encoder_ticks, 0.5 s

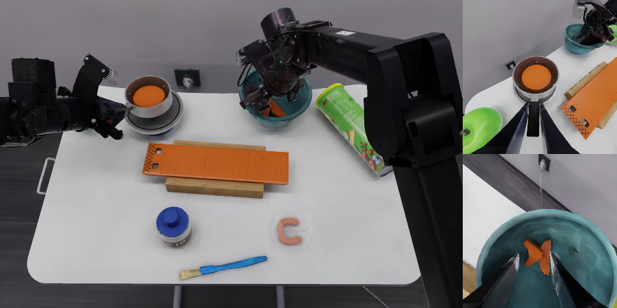R joints 21 143 112 -37 -5 -15, 521 -95 44, 29 21 -93, 59 -81 0, 51. L joints -3 109 53 14 30 26, 447 195 104, 58 -54 -61, -66 -75 3, 16. Camera -33 -27 708, 53 1 -85, 0 -100 -1
2284,3678,3328,1627,1996,1877,51,2015,3292,2648,2207,2388,2342,16

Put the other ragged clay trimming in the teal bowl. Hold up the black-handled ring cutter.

2302,3592,3341,1544,1999,1895,52,2017,3284,2655,2213,2396,2344,0
